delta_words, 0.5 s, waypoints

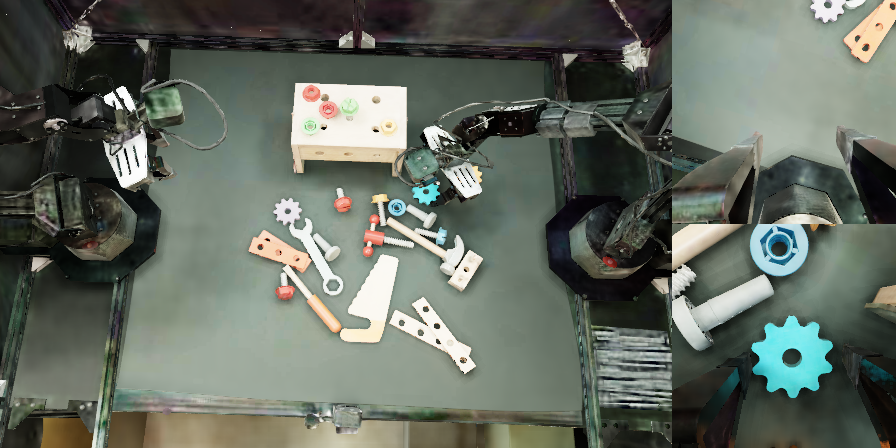R 184 1038 423, -37 91 -18, -46 -1 89, 60. L -264 830 390, 39 91 13, 30 1 -95, 49. Camera 1050, 1 95 32, 100 -1 0

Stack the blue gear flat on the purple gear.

R right 3 down 1 near 7 tipnear 1 close 49 L right 2 down 3 near 1 cw 1 tipleft 1 open 1
